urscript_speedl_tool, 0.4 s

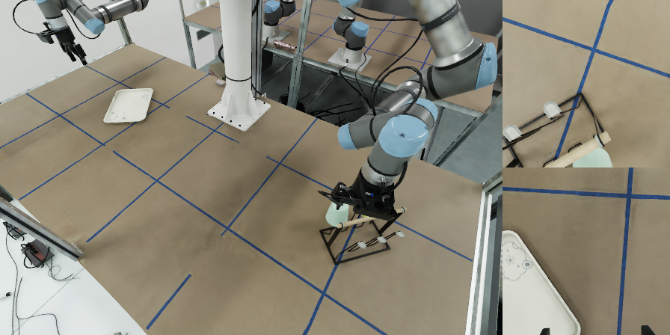R -897 657 1228, 2 100 -5, -87 5 49, 88. L 297 635 347, 0 100 0, -97 0 26, 88. Camera 889, 0 78 63, 100 0 0

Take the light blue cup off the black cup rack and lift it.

speedl(in_tool([0.000, 0.000, 0.000, 0.00, 0.00, 0.00]), a=5) # right
rq_move(1) # right
speedl(in_tool([-0.066, 0.008, 0.006, 0.00, 0.00, -0.85]), a=5) # left
rq_move(0) # left
